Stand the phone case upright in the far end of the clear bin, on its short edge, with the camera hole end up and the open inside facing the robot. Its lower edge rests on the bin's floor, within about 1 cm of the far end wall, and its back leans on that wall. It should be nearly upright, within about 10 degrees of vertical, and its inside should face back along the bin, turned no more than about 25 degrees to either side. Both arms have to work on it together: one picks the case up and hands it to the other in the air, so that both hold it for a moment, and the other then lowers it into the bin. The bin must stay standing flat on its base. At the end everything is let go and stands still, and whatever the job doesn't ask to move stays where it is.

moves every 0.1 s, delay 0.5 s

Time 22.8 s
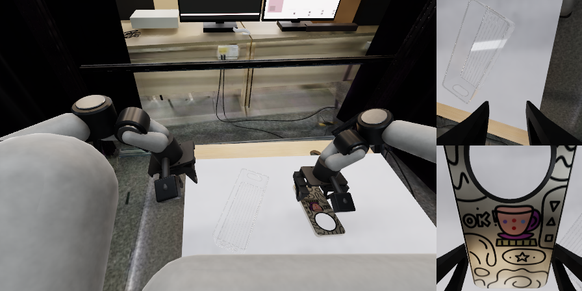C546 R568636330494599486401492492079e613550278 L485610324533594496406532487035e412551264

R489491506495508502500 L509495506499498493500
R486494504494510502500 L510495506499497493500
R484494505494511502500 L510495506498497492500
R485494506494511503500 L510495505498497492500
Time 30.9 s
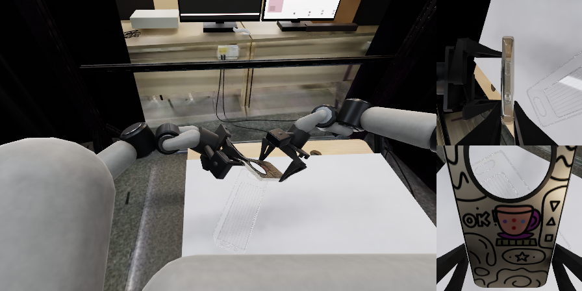C546 R538622342447576463442500582082e604547288 L519604336583555497448576462011e425576270

R503496502
R506491505
R509488506
R510486508
R511486508
R511487507
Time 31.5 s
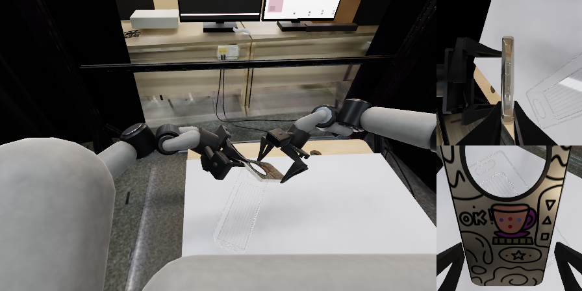C546 R538621342447576462443500582089e604546288 L520605336583555497448576462011e425576270

R511487507
R510488507
R512492502 L502500505497497503500
R515496497 L503501510492494507500
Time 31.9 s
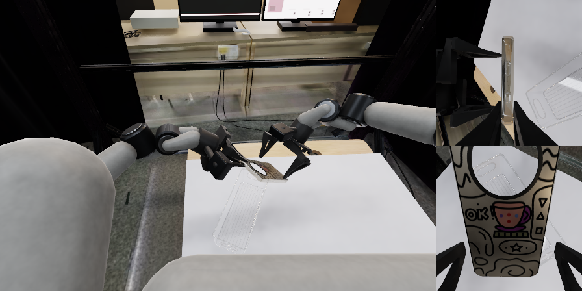C546 R540617343447576462442501582089e605545288 L520605336583555497448576462011e425576270

R515499495 L505498510492495506500
R514500494 L507495511493495505500
R513499493e503491496 L507497511491494506500
R513500493e502491496 L505498510492495506500
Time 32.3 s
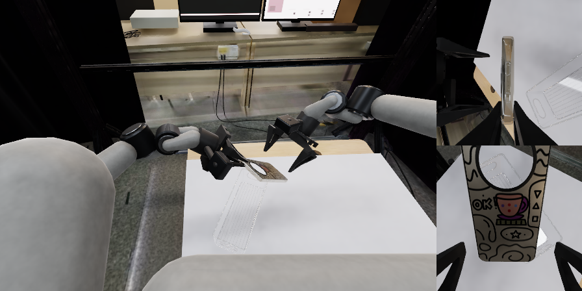C546 R544613345447576462443500582089e606543287 L519606338581559497446572457011e426576271

R515500495 L505497511492495506500
R516498497 L506498511491494507500
R515499496 L507497510492494506500
R514500494 L507496510493495505500
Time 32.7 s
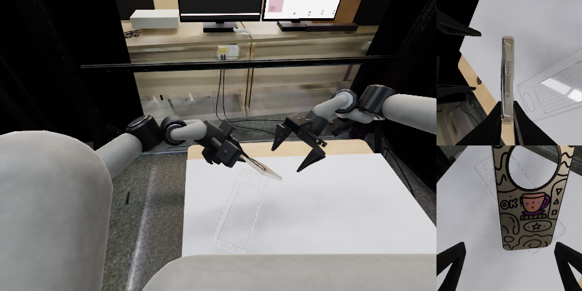C546 R549613343447576462442500581089e608541285 L521606342575566496443561445011e427574275

R514501493 L506498511491494506500
R514502493 L506498510492495506500
R514502493 L507497510492495505500
R515502491 L507497510491494506500
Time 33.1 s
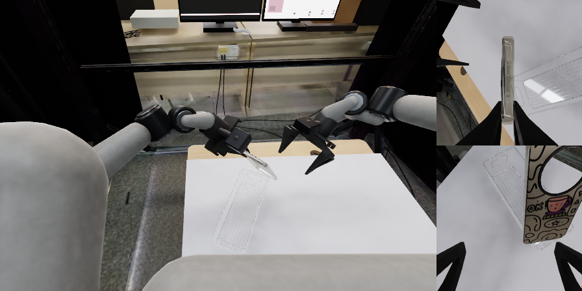C546 R553612342447576463442500582089e609539284 L522606346569572494443549434011e429572279

R514502491 L507498509492495506500
R513502492 L508496509493496505500
R512503492 L506498509493495505500
R512503492e500494498 L505498508494496505500
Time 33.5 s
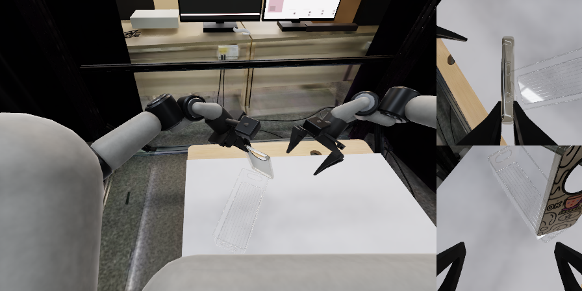C546 R558612341447576464443499582089e610538282 L523606350562578491445535424011e433571284

R511503493e500493499 L505498507495497504500e509486513
R510500496 L505498507495497504500e508484512
R507496500 L504497507496496503500
R508497499 L506496506497497503500
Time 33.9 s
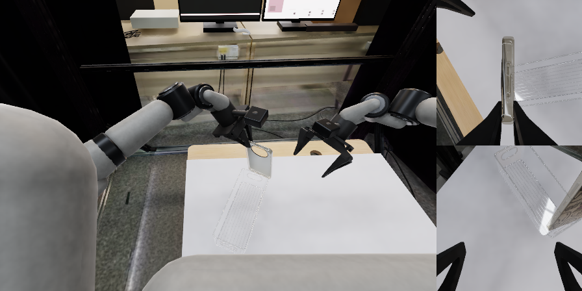C546 R562612339447576464442499582089e612536280 L524607354556581486449521417011e438568290

R508499498 L505497505496498503500
R507499498 L505499504496498502500
R507500498 L504499504497498502500e506485508
R506500498 L503499502498499502500e504483507
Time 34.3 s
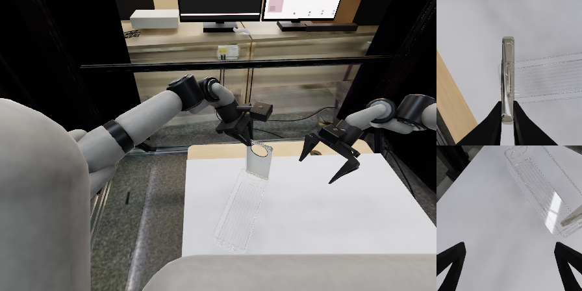C546 R566613336447576461442501581089e612535279 L525607357552584483452511413011e441564294

R507500498 L503496505499498502500
R507500497 L503496507498497501500
R507500497 L504498505497497501500
R507501497 L504499503497498502500e508488507
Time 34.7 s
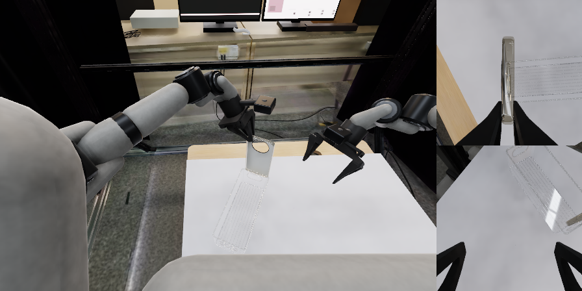C546 R567613335447576462442500581089e612535278 L526607358548585478454504411011e444562297

R507501496 L504498503497498502500e508485507
R507501496e498495500 L505497505498498502500
R507501497e498494501 L505498505498498502500
R506500499 L504498504497498502500
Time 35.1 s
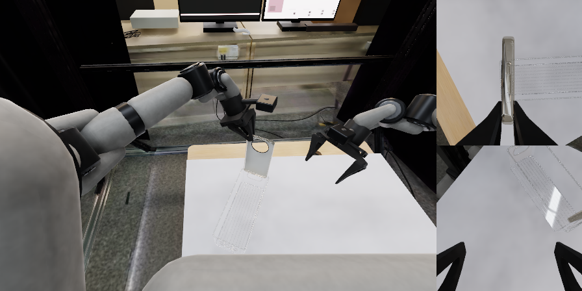C546 R569612335447576463442500582089e613534278 L526607360547586478457500410011e446558299

R501497501 L504498502497499501500
L503499501e504491503
L503499500e502491502
L502498501
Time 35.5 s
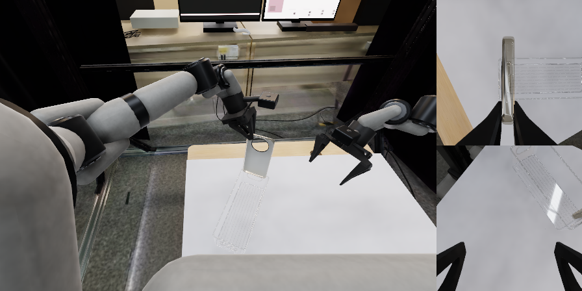C546 R573613334448576462443502582089e613533277 L527607362544586475461494408011e449554302

L501499501
L501499501
hold
hold
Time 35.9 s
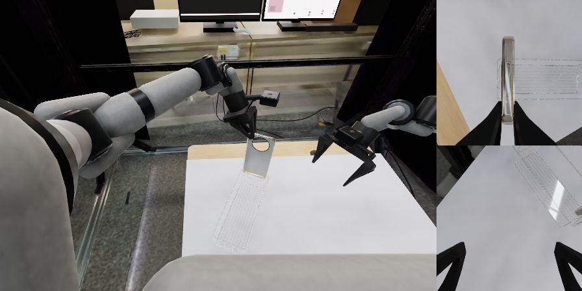C546 R573613334447576462443501582089e613533277 L527607362543586472461490408011e451553303

hold
hold
hold
L501506501
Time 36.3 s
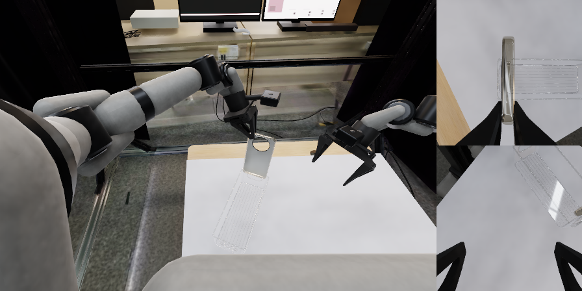C546 R573613334447576462442501582089e613533277 L527607362543586473461491408011e451552303

L501512502
L501517502
L501518501
L502522499e506504501
L501522498e506503501
L500519498
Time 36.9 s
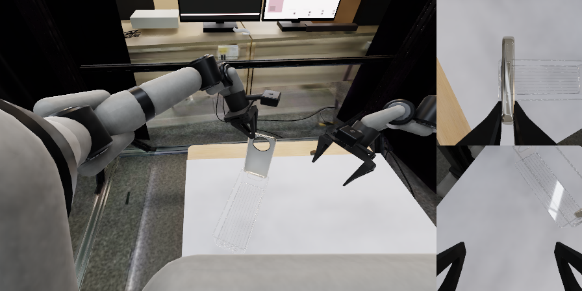C546 R573613334447576462442500582089e613533277 L528608363544586473461492408011e451552303

L504512501
L503513501
L501516499
L501517498
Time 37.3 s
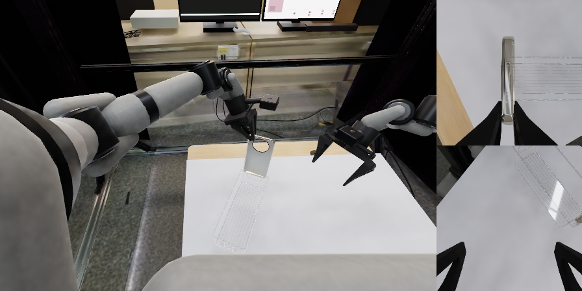C546 R573613334447576462442500582089e613533277 L527615364543587473461491408011e454553304

L501517498
L501515498
L501514498
L501514498
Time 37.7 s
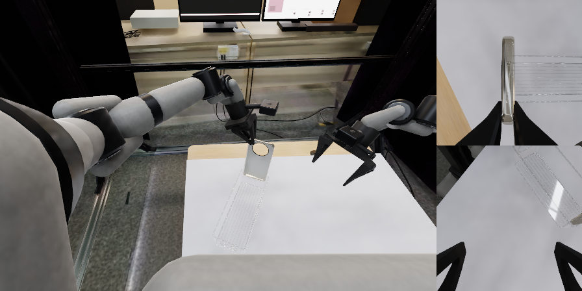C546 R573613334447576462442501582089e613533277 L528617365543586474461492408011e456554304

L501512498e504501501
L501512498e504501501
L500510498
L502505500
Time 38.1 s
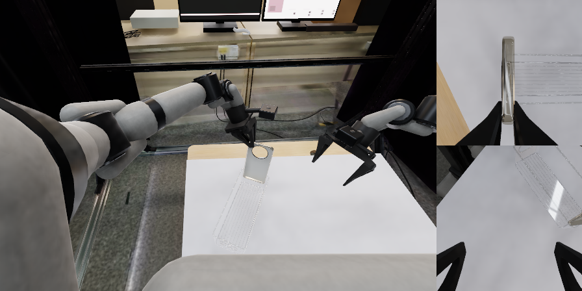C546 R573613334447576462442501582089e613533277 L528620365543586474461492408011e457555304

L502506500
L501508499
L500509500
L500509500
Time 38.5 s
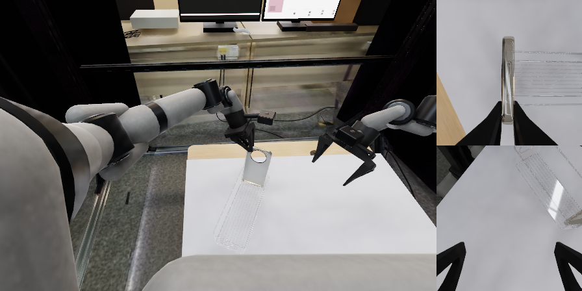C546 R573613334447576462442501582089e613533277 L528624365543586473461491408011e458556304

L500510498
L500511497
L500512497
L500511496
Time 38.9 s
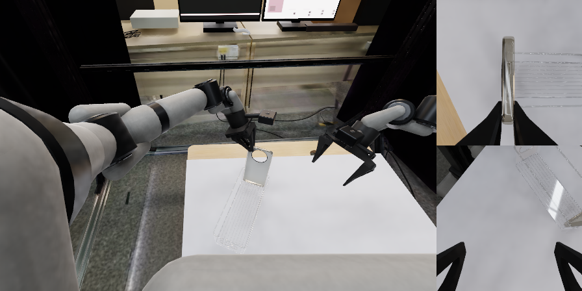C546 R573613334447576462442501582089e613533277 L529624366543586474461492408011e459556305

L501509496
L501508496
L501508496
L500508496
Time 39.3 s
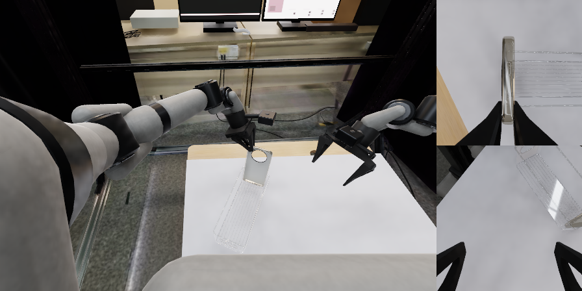C546 R573613334447576462442500582089e613533277 L529625366543586474461492408011e459556305

L500508496
L500506497
L500503499
hold
hold
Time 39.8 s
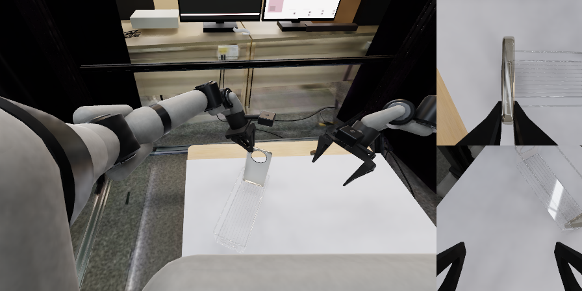C546 R573613334447576462442500582089e613533277 L529626366543586474461492408011e460557305

hold
hold
L500500500501500501520
L500500500501500500520
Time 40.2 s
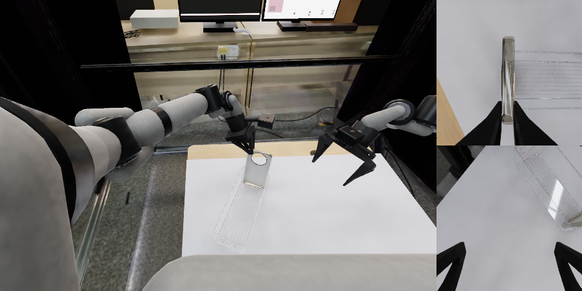C546 R573613334447576462442500582089e613533277 L529628365543586473461491408011e460558305

L499499500500500500513
hold
hold
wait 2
L499494501500501500511
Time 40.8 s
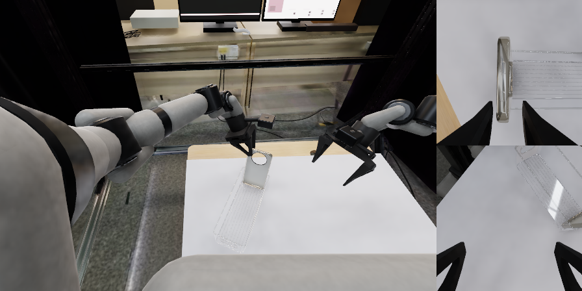C546 R573613334447576462442500582089e613533277 L529628366544586474461492408029e460558305

L498488502500501500511
L496484503501500501506
L494482504
L493479507
L493479506
L494480506
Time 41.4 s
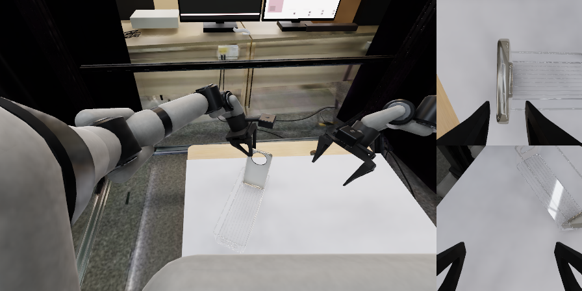C546 R573613334447576462442500582089e613533277 L530627365544586473460492409039e459557304

L494480506
L494480506
L494479507
L494478507
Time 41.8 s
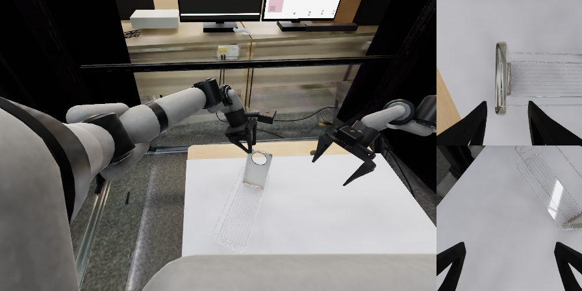C546 R573613334447576462442500582089e613533277 L528622366544586474461492408039e457555304

L494477507
L494478506e498480502
L494479506e499480502
L494485507
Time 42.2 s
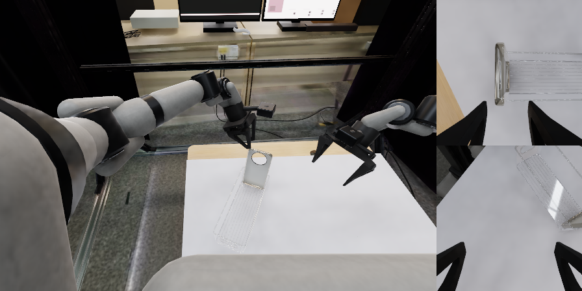C546 R573613334447576462442500582089e613533277 L527616366543586473460492409039e456552305

L495492506
L496495505
L497495505
L497495504
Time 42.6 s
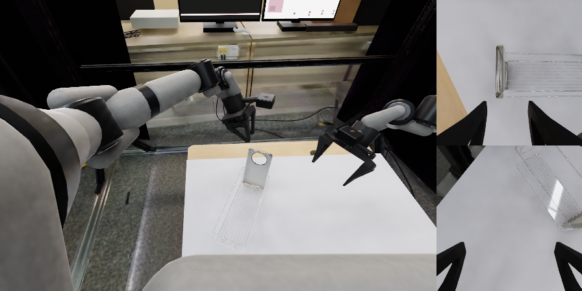C546 R573613334447576462442500582089e613533277 L526610366543586472460491409039e455549305

L497495504
L498495503
L498497502
L499499501
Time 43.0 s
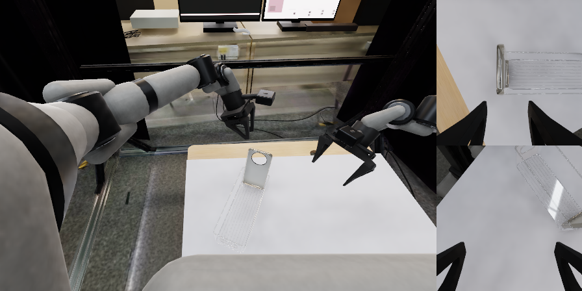C546 R573613334447576462442500582089e613533277 L525610367543586473460491409039e455547305

hold
hold
hold
hold
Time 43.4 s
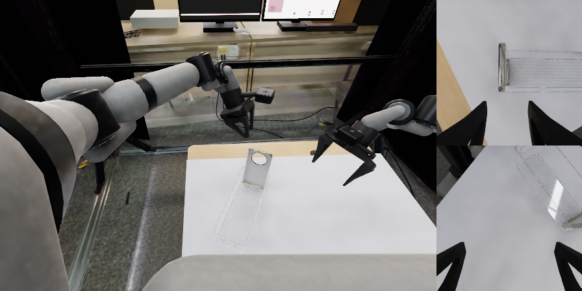C546 R573613334447576462442500582089e613533277 L525608368543586474460492409039e455546305

hold
hold
hold
hold
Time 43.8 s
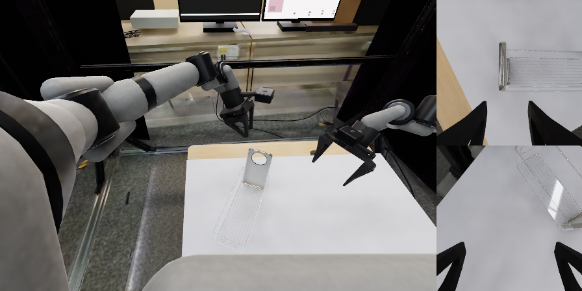C546 R573613334447576462442500582089e613533277 L525608368543586474461492408039e455546305

hold
hold
hold
hold
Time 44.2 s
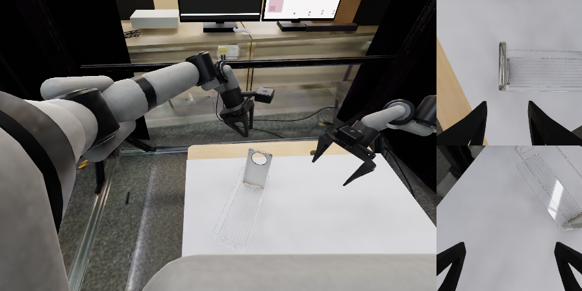C546 R573613334447576462442500582089e613533277 L525608368543586474461492408039e455546305

hold
hold
hold
hold
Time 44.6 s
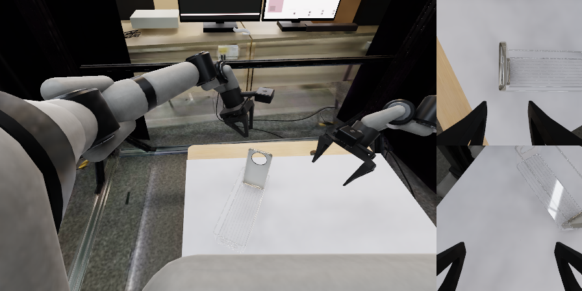C546 R573613334447576462442500582089e613533277 L525608368543586474461492408039e455546305

done
